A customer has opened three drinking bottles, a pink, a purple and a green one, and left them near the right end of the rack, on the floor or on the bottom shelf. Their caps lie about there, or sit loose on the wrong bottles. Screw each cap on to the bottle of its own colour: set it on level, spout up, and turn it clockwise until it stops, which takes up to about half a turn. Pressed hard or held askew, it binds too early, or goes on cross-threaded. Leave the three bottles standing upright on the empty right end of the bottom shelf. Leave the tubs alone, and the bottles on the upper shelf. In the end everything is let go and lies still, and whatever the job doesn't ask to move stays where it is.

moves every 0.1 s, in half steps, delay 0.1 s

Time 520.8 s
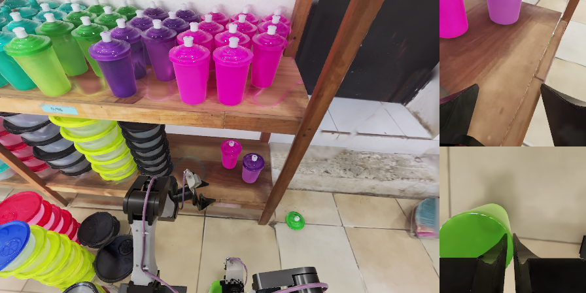C549 R520736275497581558600500506007 L501707363593510536537493407087

L495476503508504500500
L495476505508502500500
L495476507508502500500
L495480507508502500500
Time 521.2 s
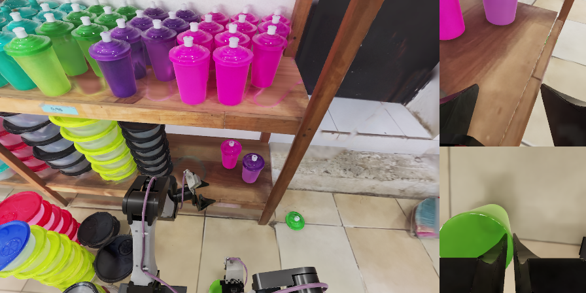C549 R520736276497581559600499506007 L501706363593509535535495407087

L497488505
L498494502
hold
hold
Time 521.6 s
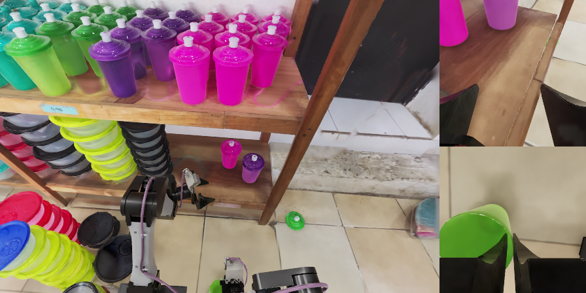C549 R520736276497581559600499506007 L500704364594508534534497406087

hold
R500486498
R499472496
R492444512498504502494
R477418525498506509494
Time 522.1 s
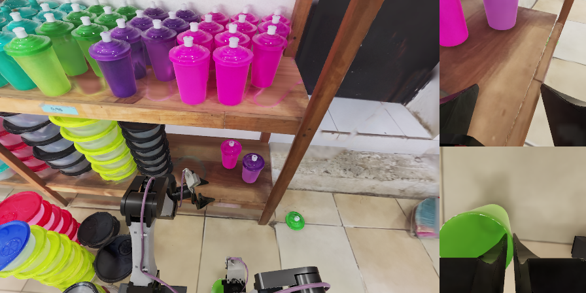C549 R523734276501580560600495506007 L500704364594508534534497406087

R468404564497512513494
R470400594497514513494
R482402612498516509494
R491404614497512505494
